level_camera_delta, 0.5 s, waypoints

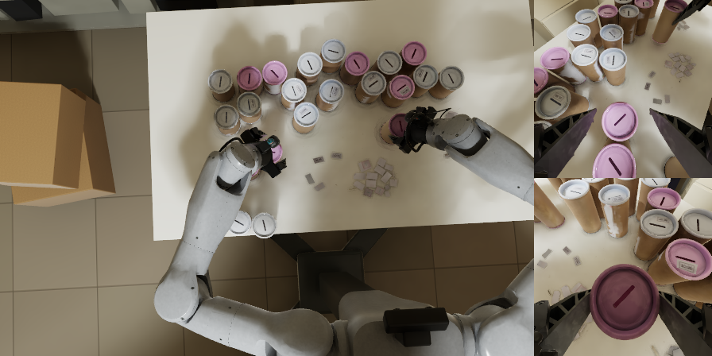R 370 1382 273, -40 87 29, 59 0 81, 69. L 13 1338 202, 40 86 31, 61 0 -79, 82. Camera 1490, 0 100 9, 100 0 0

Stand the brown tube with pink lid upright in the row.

R501499501500500500489 L494501498500499501501
